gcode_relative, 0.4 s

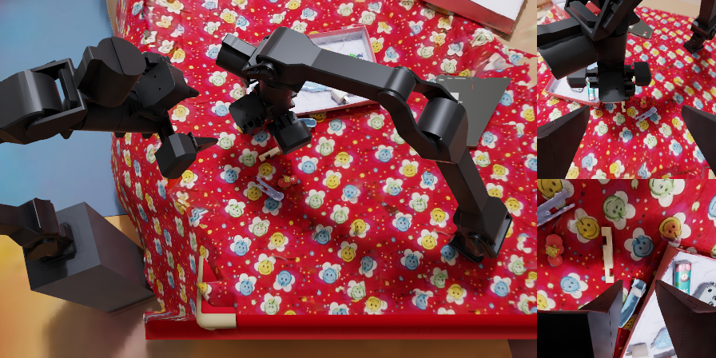R 228 -23 86, 6 5 -100, 89 46 8, 29. L 131 87 285, 27 -70 -66, -93 -38 2, 86. Camera -217 -28 934, 35 2 -94, 0 -100 -2

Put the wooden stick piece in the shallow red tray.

T1 G91 G1 X-29.4 Y-3.6 Z-31.4 A-0.7 B0.2 C0.2 S29.4
